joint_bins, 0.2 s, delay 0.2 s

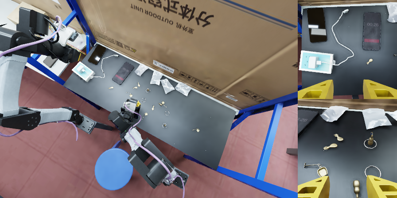R joints 73 114 51 23 54 35, 253 54 68, 91 19 -37, 20 -98 -2, 33. L joints 12 77 99 -83 7 12, 275 350 322, 49 -2 -87, -3 -100 0, 26. Camera 108 -114 847, 25 12 -96, 47 -88 1

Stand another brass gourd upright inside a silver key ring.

128 128 127 125 126 132 93 128 128 128 128 128 128 71
